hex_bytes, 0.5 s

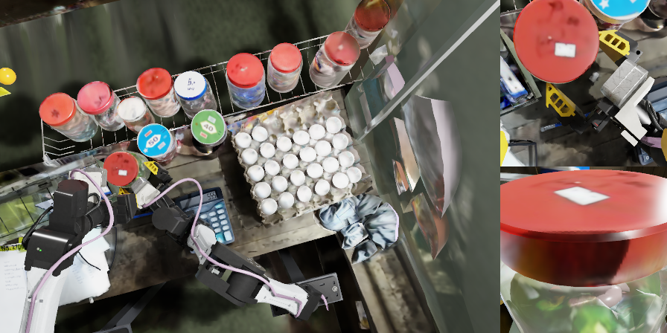R -320 1160 21, -71 17 68, 69 -1 72, 92. L -336 1006 -32, 18 92 35, 98 -19 0, 94. Camera 1235, 0 100 5, 100 0 0

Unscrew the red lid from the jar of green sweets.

8847B26747B48B4557755805801800800800800000
